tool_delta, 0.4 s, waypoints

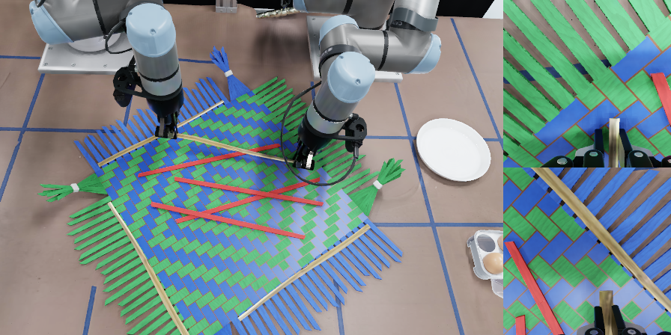R -139 745 515, 0 100 1, 13 -1 99, 11. L 157 783 472, -14 99 2, -11 0 -99, 15. Camera 802, 5 87 50, 100 -6 0

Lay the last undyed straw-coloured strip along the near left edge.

R500500500500500500490 L500500487500505500485
